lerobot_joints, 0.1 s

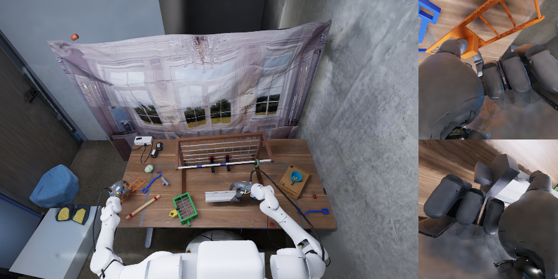R joints -49 -45 -26 -127 -30 -31 54, 441 -79 119, -32 29 -90, -94 -3 33, 61, tips -58 -134 232, -57 -213 233, -17 -147 130, 6 -146 128, 25 -145 122. L joints 62 67 9 -71 1 1 -1, 537 613 76, 19 -17 -97, 66 75 0, 10, tips -73 155 215, -75 173 216, -37 148 124, -17 150 124, 3 154 118. Camera -89 39 1346, 63 2 -77, 0 -100 -3
{"right_j1.pos": -48.9, "right_j2.pos": -44.9, "right_j3.pos": -25.7, "right_j4.pos": -126.8, "right_j5.pos": -30.1, "right_j6.pos": -30.6, "right_j7.pos": 54.1, "right_grip.pos": 64, "right_thumb_x.pos": -58.0, "right_thumb_y.pos": -134.2, "right_thumb_z.pos": 231.8, "right_index_x.pos": -57.0, "right_index_y.pos": -213.1, "right_index_z.pos": 233.0, "right_middle_x.pos": -17.1, "right_middle_y.pos": -147.4, "right_middle_z.pos": 129.8, "right_ring_x.pos": 6.1, "right_ring_y.pos": -146.4, "right_ring_z.pos": 127.9, "right_little_x.pos": 24.9, "right_little_y.pos": -144.7, "right_little_z.pos": 121.9, "left_j1.pos": 61.7, "left_j2.pos": 66.5, "left_j3.pos": 9.4, "left_j4.pos": -70.8, "left_j5.pos": 0.5, "left_j6.pos": 1.5, "left_j7.pos": -1.2, "left_grip.pos": 11, "left_thumb_x.pos": -73.1, "left_thumb_y.pos": 155.2, "left_thumb_z.pos": 215.5, "left_index_x.pos": -74.6, "left_index_y.pos": 172.9, "left_index_z.pos": 216.1, "left_middle_x.pos": -36.6, "left_middle_y.pos": 148.3, "left_middle_z.pos": 124.4, "left_ring_x.pos": -17.0, "left_ring_y.pos": 150.3, "left_ring_z.pos": 123.7, "left_little_x.pos": 2.9, "left_little_y.pos": 154.2, "left_little_z.pos": 117.8}

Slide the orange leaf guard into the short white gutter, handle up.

{"right_j1.pos": -48.9, "right_j2.pos": -44.9, "right_j3.pos": -25.7, "right_j4.pos": -126.8, "right_j5.pos": -30.1, "right_j6.pos": -30.6, "right_j7.pos": 54.1, "right_grip.pos": 20, "right_thumb_x.pos": -58.1, "right_thumb_y.pos": -134.0, "right_thumb_z.pos": 231.8, "right_index_x.pos": -56.9, "right_index_y.pos": -212.9, "right_index_z.pos": 233.0, "right_middle_x.pos": -17.1, "right_middle_y.pos": -147.4, "right_middle_z.pos": 129.8, "right_ring_x.pos": 6.1, "right_ring_y.pos": -146.4, "right_ring_z.pos": 128.0, "right_little_x.pos": 24.9, "right_little_y.pos": -144.7, "right_little_z.pos": 121.9, "left_j1.pos": 61.9, "left_j2.pos": 66.7, "left_j3.pos": 9.3, "left_j4.pos": -70.9, "left_j5.pos": 0.5, "left_j6.pos": 1.6, "left_j7.pos": -1.4, "left_grip.pos": 0, "left_thumb_x.pos": -73.1, "left_thumb_y.pos": 155.2, "left_thumb_z.pos": 215.5, "left_index_x.pos": -74.6, "left_index_y.pos": 172.9, "left_index_z.pos": 216.1, "left_middle_x.pos": -36.6, "left_middle_y.pos": 148.3, "left_middle_z.pos": 124.4, "left_ring_x.pos": -17.1, "left_ring_y.pos": 150.4, "left_ring_z.pos": 123.5, "left_little_x.pos": 2.9, "left_little_y.pos": 154.2, "left_little_z.pos": 117.8}
